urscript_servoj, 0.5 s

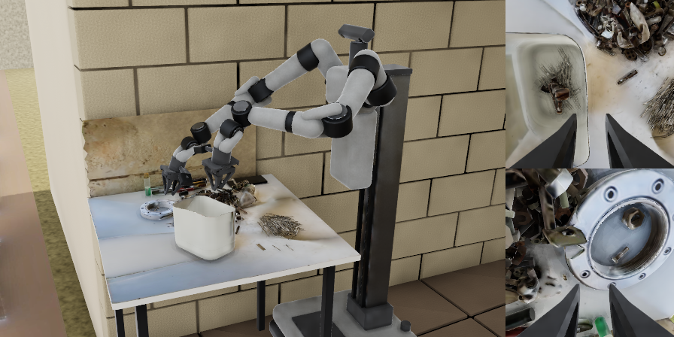R joints -50 22 -56 -53 -29 10 -50, 604 -227 60, 31 -5 -95, 94 17 30, 27. L joints -53 31 -49 -96 0 69 -64, 517 89 191, 7 -21 -98, -92 -40 2, 26. Camera 986 1619 832, -34 -88 -34, -93 36 0
servoj([-0.8754, 0.3924, -0.9752, -0.9177, -0.5113, 0.1762, -0.8671]) # right
rq_move(179) # right
servoj([-0.9263, 0.5480, -0.8611, -1.6753, 0.0039, 1.1977, -1.1160]) # left
rq_move(180) # left

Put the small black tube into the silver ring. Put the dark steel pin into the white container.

servoj([-0.8997, 0.4755, -1.0385, -0.9849, -0.4729, 0.1674, -0.9041]) # right
rq_move(171) # right
servoj([-0.8336, 0.5913, -0.9615, -1.7946, -0.0073, 1.1287, -1.0454]) # left
rq_move(175) # left
